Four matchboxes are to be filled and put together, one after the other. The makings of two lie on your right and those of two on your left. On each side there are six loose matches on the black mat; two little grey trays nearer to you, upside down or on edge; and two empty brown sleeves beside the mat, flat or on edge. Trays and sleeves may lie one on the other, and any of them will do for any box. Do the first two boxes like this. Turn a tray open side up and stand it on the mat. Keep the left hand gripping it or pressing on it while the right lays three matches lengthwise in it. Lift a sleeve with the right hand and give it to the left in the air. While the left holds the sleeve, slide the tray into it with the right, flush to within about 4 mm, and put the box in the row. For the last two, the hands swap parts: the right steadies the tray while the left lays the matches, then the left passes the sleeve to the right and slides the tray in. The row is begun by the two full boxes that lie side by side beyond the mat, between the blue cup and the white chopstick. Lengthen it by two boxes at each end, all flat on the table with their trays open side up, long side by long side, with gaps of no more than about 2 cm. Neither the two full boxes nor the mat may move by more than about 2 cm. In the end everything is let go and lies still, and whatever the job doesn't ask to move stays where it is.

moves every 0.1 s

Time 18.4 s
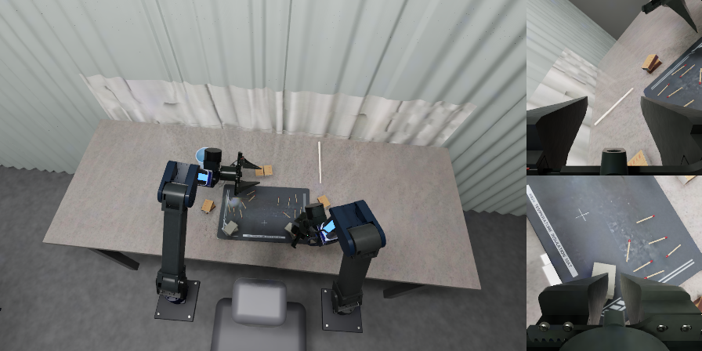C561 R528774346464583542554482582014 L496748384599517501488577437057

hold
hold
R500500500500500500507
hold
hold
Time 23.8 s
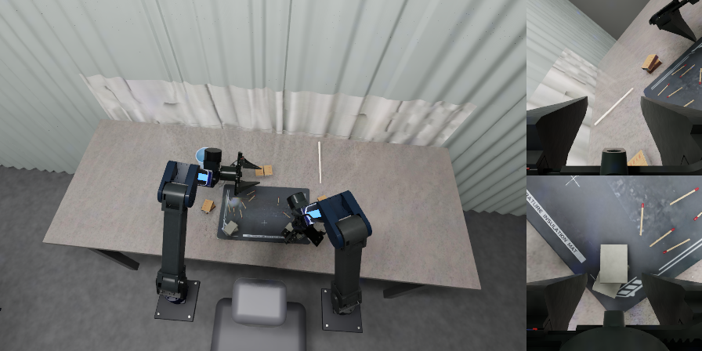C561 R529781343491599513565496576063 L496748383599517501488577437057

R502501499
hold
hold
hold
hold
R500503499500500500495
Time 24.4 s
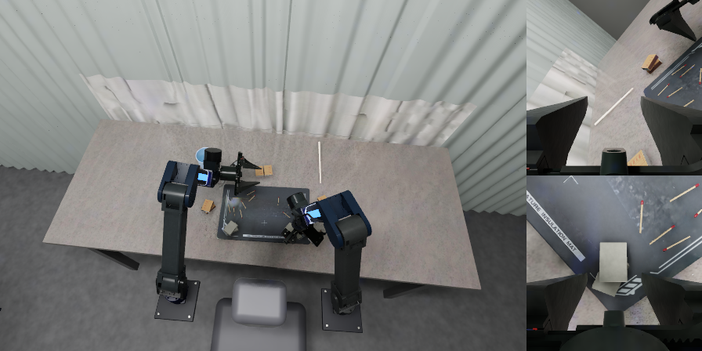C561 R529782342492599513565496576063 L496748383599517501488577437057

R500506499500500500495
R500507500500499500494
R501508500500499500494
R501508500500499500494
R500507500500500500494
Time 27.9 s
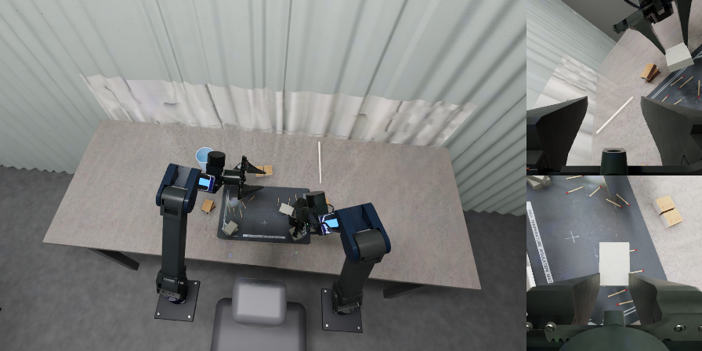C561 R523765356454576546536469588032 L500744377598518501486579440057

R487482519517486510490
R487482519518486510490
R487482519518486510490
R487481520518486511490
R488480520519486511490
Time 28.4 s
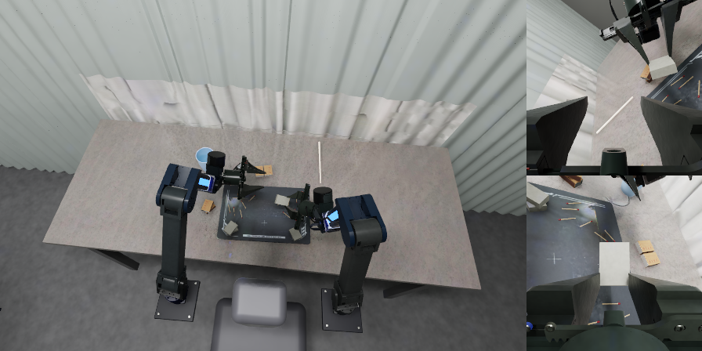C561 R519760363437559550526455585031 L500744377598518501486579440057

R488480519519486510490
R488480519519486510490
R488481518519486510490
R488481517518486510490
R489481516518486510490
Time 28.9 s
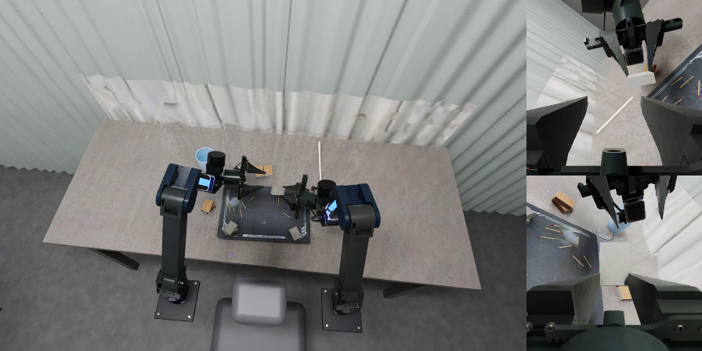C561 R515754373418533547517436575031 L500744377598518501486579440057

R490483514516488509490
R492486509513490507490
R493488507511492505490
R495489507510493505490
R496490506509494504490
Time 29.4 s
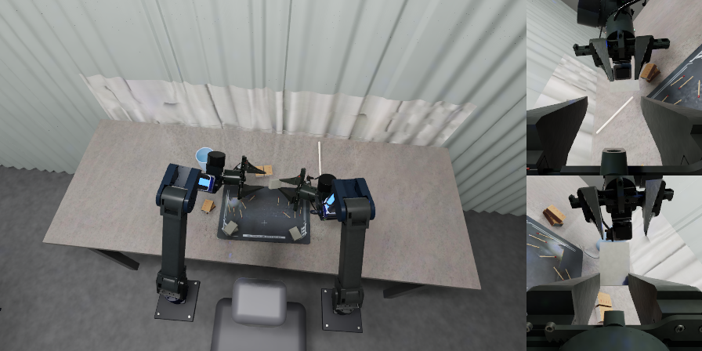C561 R512750377411520542515427567031 L500744377598518501486579440057

R496490505508494504490
R496492504507495504490
R496493503507495504490
R496492504507495504490
R497493502505496503490
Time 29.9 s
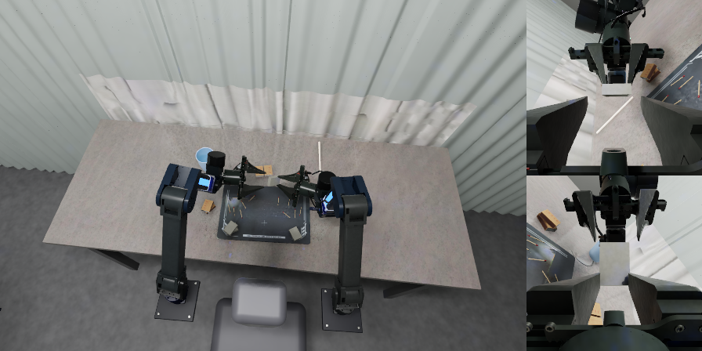C561 R511748380408512537514422561031 L500744377598518501486579440057

R499495500503497501490
R499496499502498501490
R499496499503499500490
R499495499503499501490
R499496499503499501490
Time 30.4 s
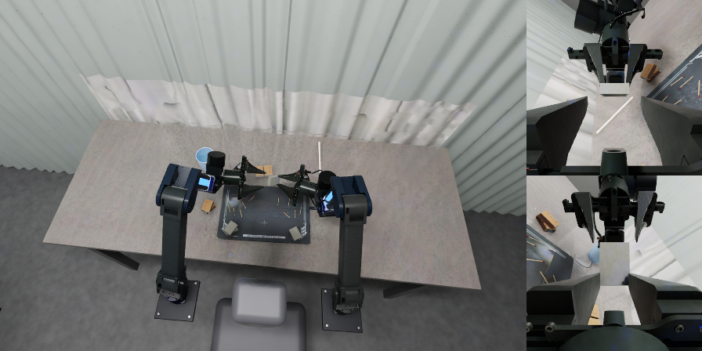C561 R511747380408511537514421560031 L500744377598518501486579440057

R499497499
hold
hold
hold
L503500501500500500495
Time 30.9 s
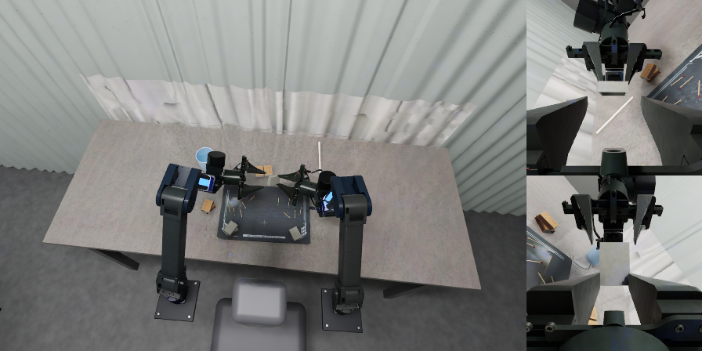C561 R511747380407510536514421559031 L500744377598518501486579440056

L507500501500501500495
L509501501500501501495
L509503500500500501495
L508504500499500501495
L507503500499500500495
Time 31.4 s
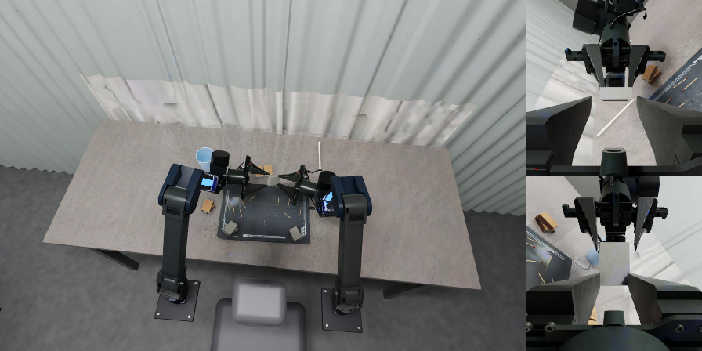C561 R511747380407510536515421559031 L503744377598519501485579441048

L507503501499500500495
L507503501500500500495
L506503501500500500495
L503502501500500500495
L501502501499500500495
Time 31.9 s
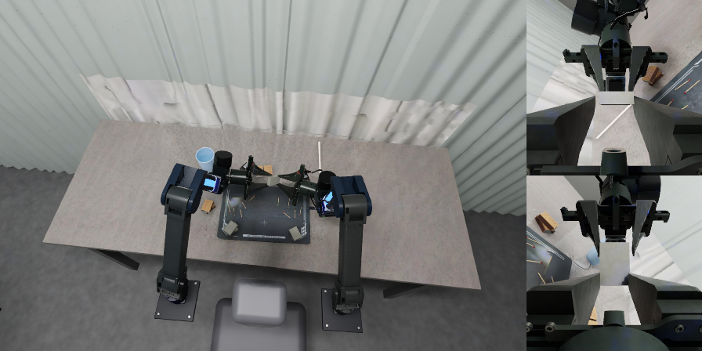C561 R511747380407510536514421559031 L506744377598519501485579441039

L500502500499500500495
L500502500499500500495
L500502500500500500495
L500501500500500500495
L500500500500500500495
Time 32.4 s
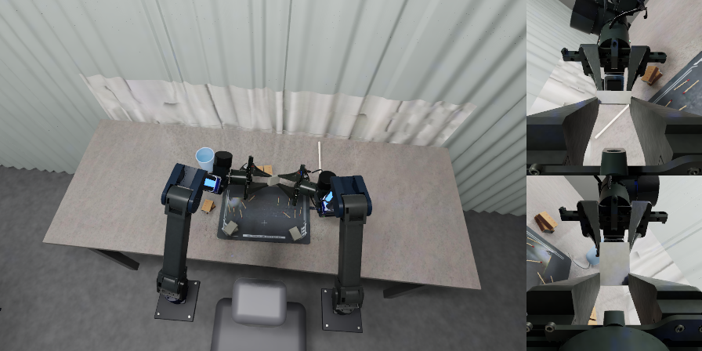C561 R511747380407510536515421559031 L506745377598519500485579440032

L500500500500500500495
L500500500500500500495
R503500499500499499514 L500500500500500500493
R506500497500499499512
R513499495500499498508 L500500500501500501490
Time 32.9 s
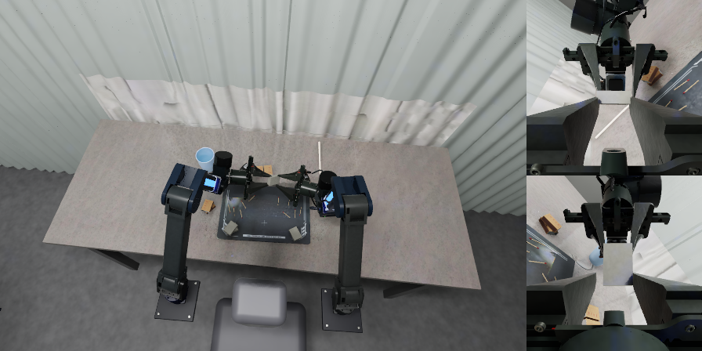C561 R512747379407511534513421560042 L506745377598519501485579440032

R520498496501499496500 L500501500
R522501495501496491500 L499505498506501503490
R520506493501494487500 L499507497510503504490
R517511492501492483500 L498511495514504507490
R516516491501490482500 L497514494517504509490
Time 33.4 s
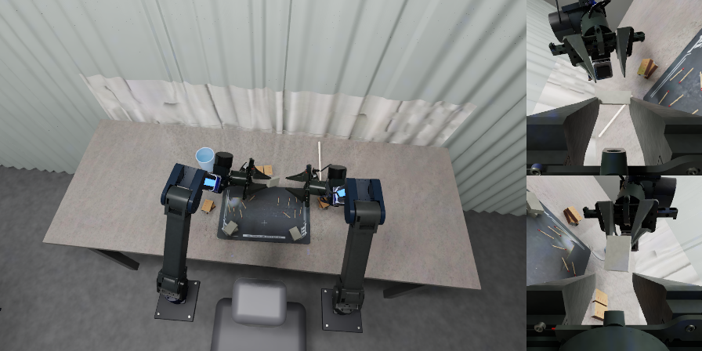C561 R519748376407524527498421561042 L505747376597523500480584449031

R515519490501490480500 L497516493520504510490
R515521489501490480500 L497516493520505510490
R514522490500490480500 L497516493520505510490
R515522491500490479500 L496517493520505510490
R514522491500490479500 L496517493520505510490
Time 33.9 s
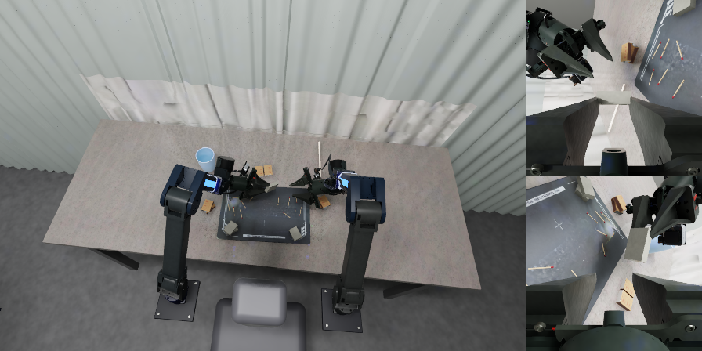C561 R525757372416553511463428559042 L504755373593538503464591481031

R513522492500490480500 L496516493520505510490
R512522492500489480500 L497515494520505510490
R513521492500489480500 L497515495520505510490
R512521492500489479500 L497515495521505510490
R512521493500489479500 L496515495521505510490
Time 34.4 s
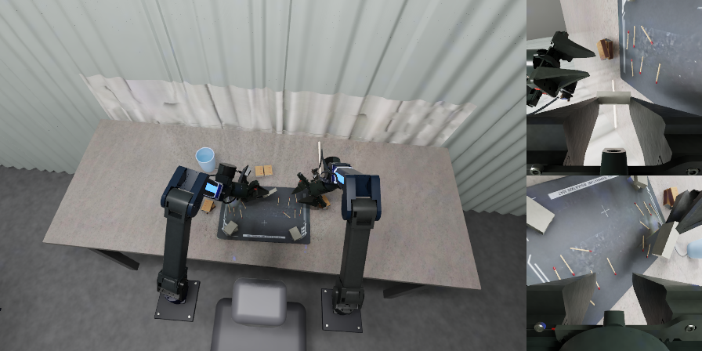C561 R529766369434575498434444550042 L502763370587549510450586511031

R512521494500489480500 L497514496521505510490
R513521494500490480500 L497514497521505510490
R513521494499490480500 L497514497521505509490
R512521494499490479500 L497514497521505509490
R512521495500489479500 L497515497520505510490
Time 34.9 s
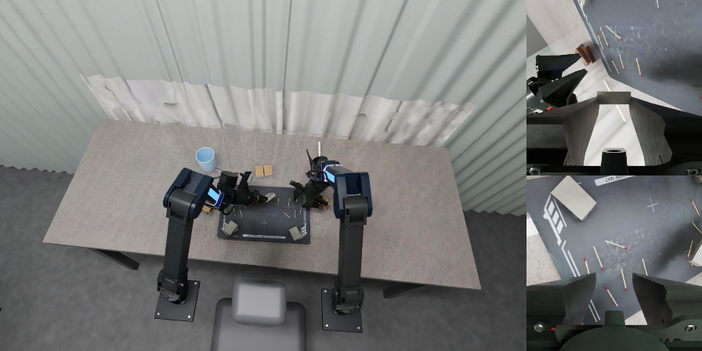C561 R533776366460591488414467538042 L500769368581556520441570540031

R512521495500489480500 L497516496520505510490
R512520497500490480500 L496516496520505510490
R511520497499490479500 L496515496520505510490
R510519498500491482500 L497514497521505510490
R509518498500493485500 L497515497521505510490
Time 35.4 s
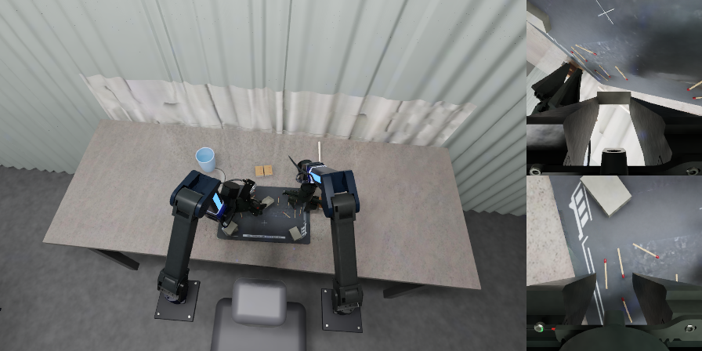C561 R535786364488598482403492524042 L499777366574559532437545563031

R508512500500496490500 L497515498520505510490
R506508502501498494500 L497514498520505510490
R505503502501499496500 L498513498520505510490
R505501502500500497500 L498513498520505509490
R505500501 L498508499513503506490
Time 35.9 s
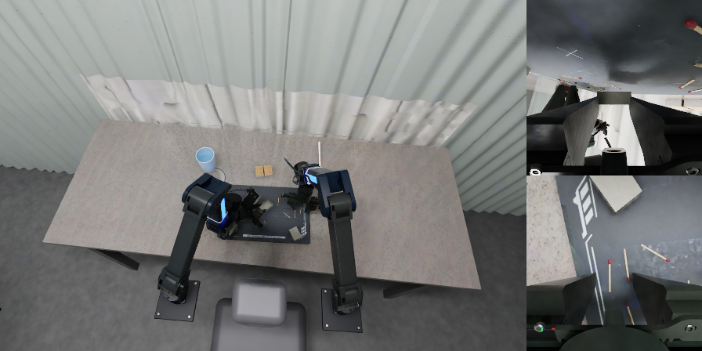C561 R536788364494598482402498521042 L498783365569557544438516577031

R505500501 L498507500511502505490
R505500500 L499507500510502505490
R505500500 L499509498508502505490
R504500500 L499507499506502503490
R503500500 L499508499504501502490
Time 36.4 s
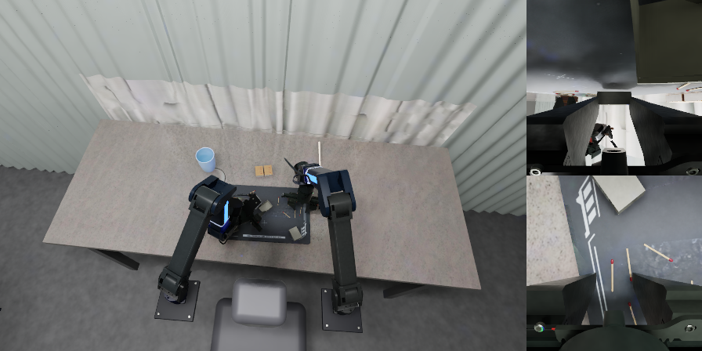C561 R537788364495598481402499521042 L498787365567555550440502580031

L499507499503501501490
L499506498
L500505498
L500503498
L499502498
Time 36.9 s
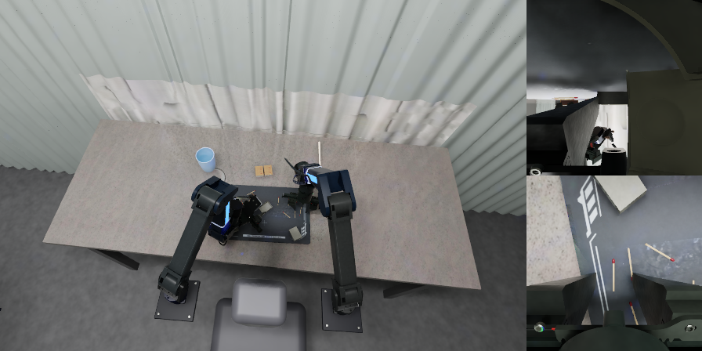C561 R537788364496598481402500521042 L498789365567554550440500580031

L499501498
L499501497
L499501497
L499501498
L500501498
hold
R500500500500500500493
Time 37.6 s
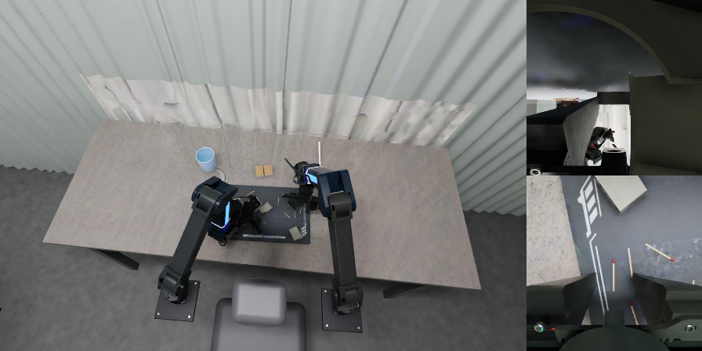C561 R537788364496598481402500521042 L498789365567554550440500580031

R500500500500500500493
R500500500500500500486
R500500500500500500486
R500500500500500500486
R500500500500500500486
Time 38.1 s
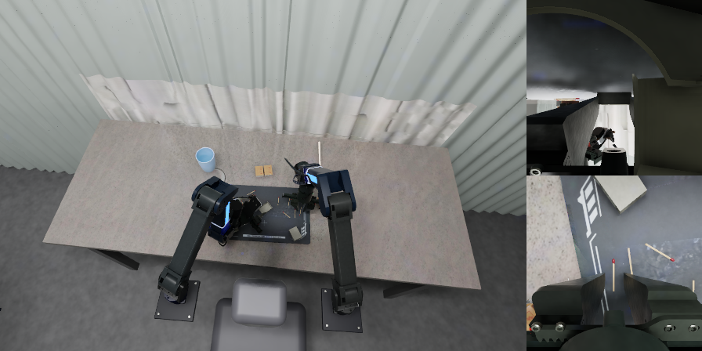C561 R537788364496598481402500521021 L498789365567554550440500580031

R500500500500500500490
R500500500500500500495
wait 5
R500502500
R500503500
R500505501
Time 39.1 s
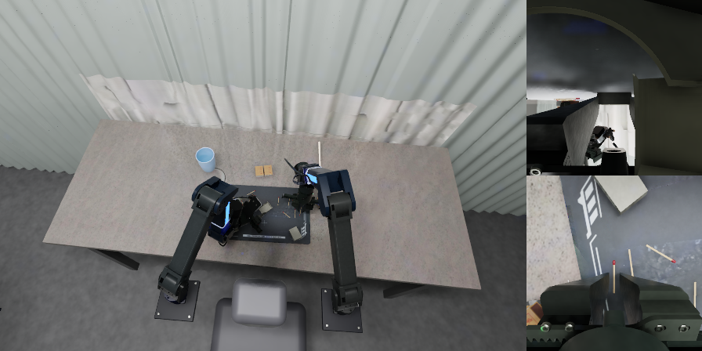C561 R537789363496598481402500521012 L498789365567554550440500580031

R500505501
R500503501
hold
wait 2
R500501501501500500495 L500501500
R500501500501500500495
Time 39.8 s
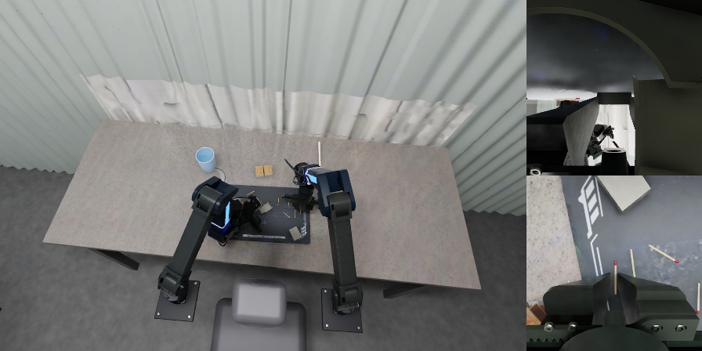C561 R538790363497598481402501521007 L498789365567554550440500580031

R499499501501500501494 L500502500
R497497501501499501495 L500502500
R493489501500502502500 L500502500
R490481500499504502500 L500502500
R482476498496510503500 L500502500
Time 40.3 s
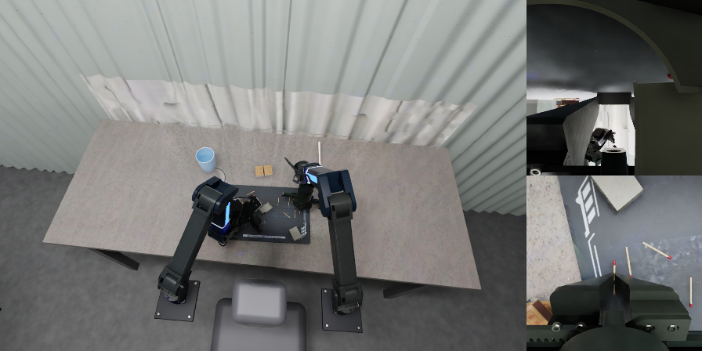C561 R536787364495598482403499524001 L498789365568554550440500580031

R474477496494514503500 L499502500
R465482494493518504500 L499502500
R461486493492520504500 L499502500
R475492495494514503500 L499502500
R475496494493515502500 L499502499
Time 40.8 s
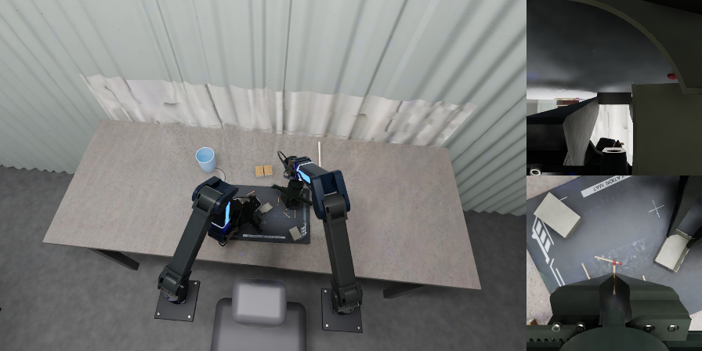C561 R523781364484596477411496545001 L498789365568554550441500580032

R470497494493518502500 L500502499
R473496494494513502500
R472498496494514503500
R470499498493517503500
R475500496494513502500
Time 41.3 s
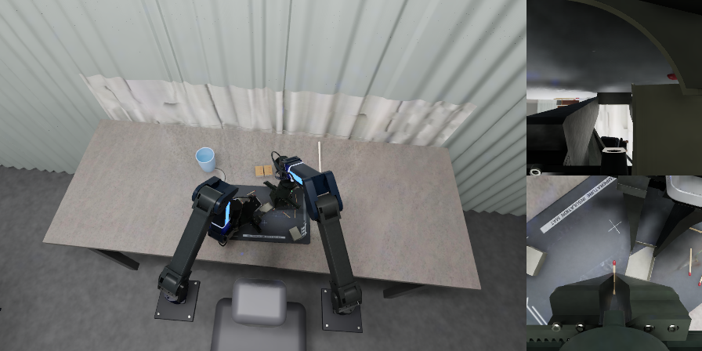C561 R509780364474593474425497566001 L498789365568554550441500580032

R477501497495512502500
R479503499495512501500
R480503499495511502500
R484505499496509502500
R490507501496509501500
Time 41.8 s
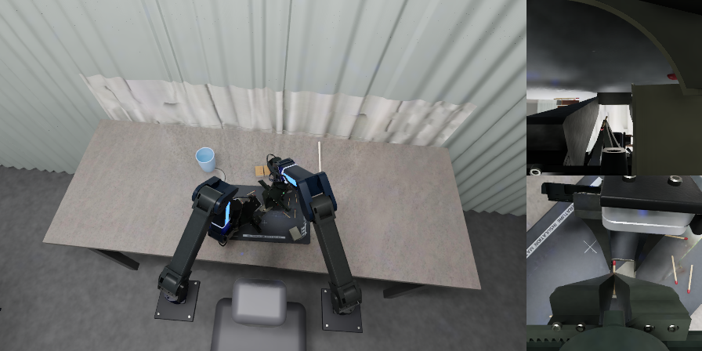C561 R501783365467591474436498577001 L498789365568554550441500580032

R493506501497506500500
R497505500498503500500
R499505499
R500506499499502500500
R502506500
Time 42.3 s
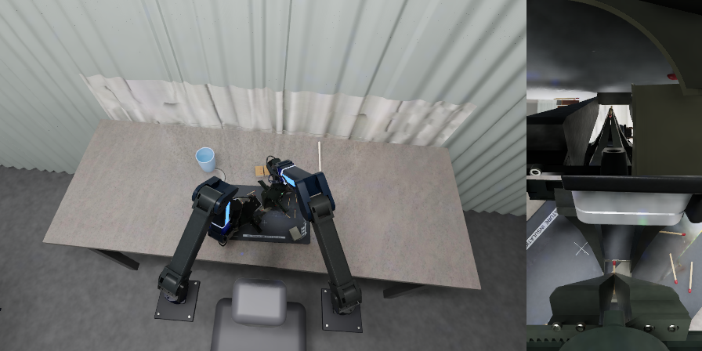C561 R499786366465590475439498579001 L498789365568554550441500580032

R504506500
R504504500
R503502500
R503500500
R502500500
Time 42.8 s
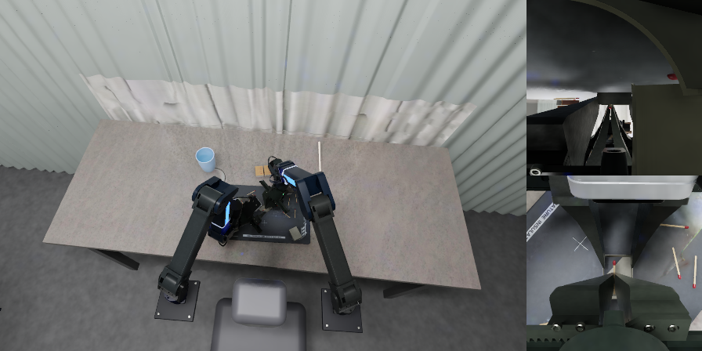C561 R501788366465590476441499580001 L498789365568554550441500580032

hold
R501499497
R501499497
R501499497
R501499498
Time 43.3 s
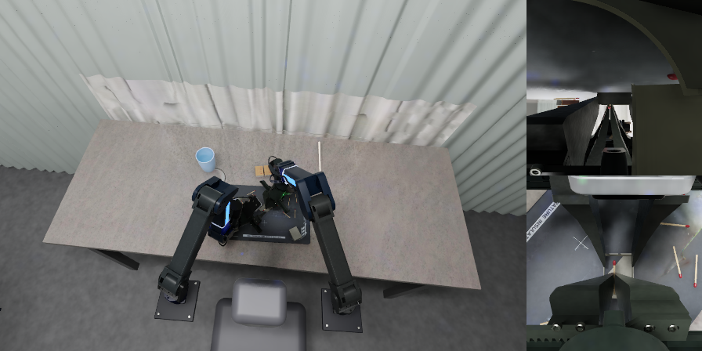C561 R501788366465590475441499580001 L498789365568554550441500580032

hold
hold
hold
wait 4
R500499500500500500514
R500497500500500500511
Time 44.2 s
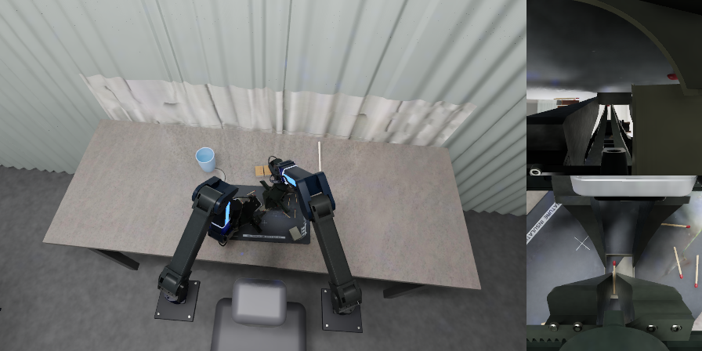C561 R501787366465590474440500580007 L498789365568554550441500580032

R501491500500498500507
R502485501501497500500
R508482504503492499500
R513484506504488497500
R521491507505484496500
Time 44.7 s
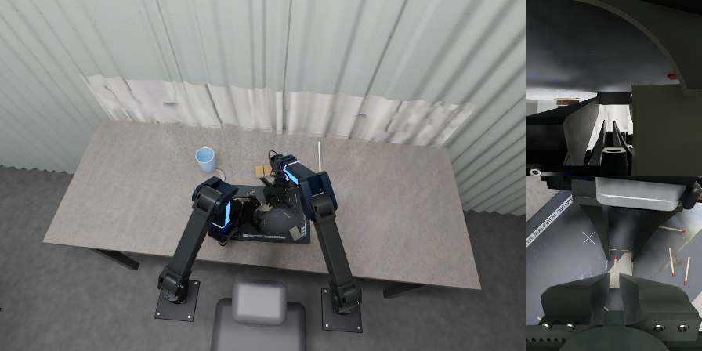C561 R503782367468591474434498575011 L498789365568554550441500580032

R525496508506481495500
R527500509507479495500
R527503509507479495500
R526506508506479495500
R526507509507479495500
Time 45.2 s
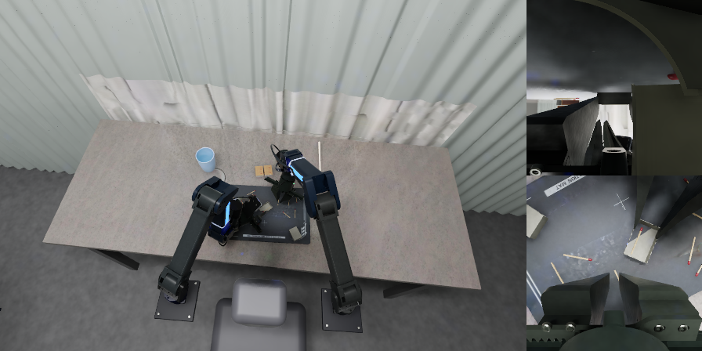C561 R515781372483595475413497549011 L498789365568554550441500580032

R524508508506480495500
R520509508506482496500
R516509507505485497500
R509506505503491498500
R507506503502494498500
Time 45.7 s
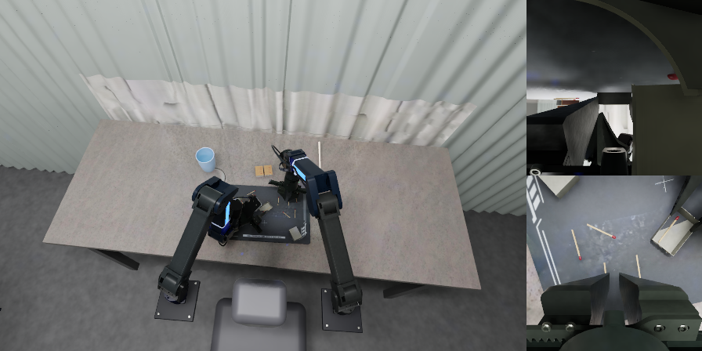C561 R523784374492597479404498529011 L498789365568554550441500580032

R506507502502494498500
R506508503503494498500
R507509503502494498500
R506508503502495498500
R505507502502496499500
